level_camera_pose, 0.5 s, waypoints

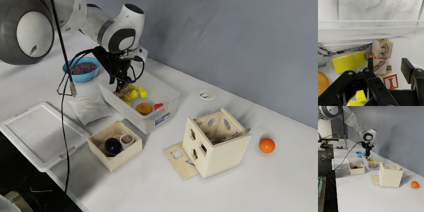R -186 578 816, -31 95 10, -60 -27 75, 47. Camera 661, 0 64 76, 100 1 0
R454644454469595510440473575047

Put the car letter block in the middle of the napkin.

R451647452469594513449473582047
